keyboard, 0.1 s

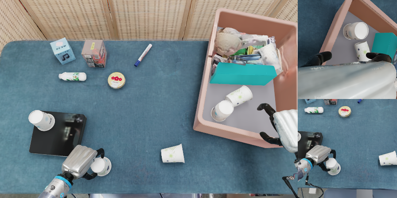R 346 595 156, -28 89 37, -17 -42 89, 67, tips -1 88 128, -10 143 143, -21 77 98, -34 85 78, -49 82 69. L -176 784 43, 36 93 -12, 32 0 95, 52, tips -11 86 128, 1 132 143, 12 80 93, 28 85 80, 45 83 72. Camera 855, 1 93 36, 100 -1 0

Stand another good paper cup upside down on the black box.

R> z8 L> a1 r16 w1 x4
